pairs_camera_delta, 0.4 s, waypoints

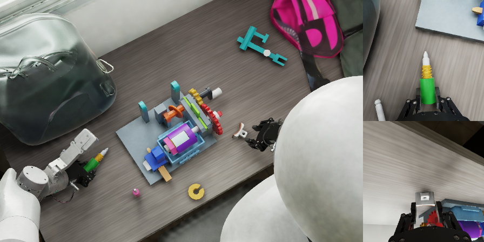R 196 37 1215, -44 3 90, -50 82 -28, 35. L -254 129 1225, 32 -8 94, 76 61 -21, 24. Camera 1220, 0 -32 -95

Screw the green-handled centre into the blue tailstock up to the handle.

R: position x=+0 y=+0 z=+0 grip=+1 | L: position x=+6 y=-10 z=-34 rotation rx=-2.0 ry=+1.9 rz=+0.7 grip=-24
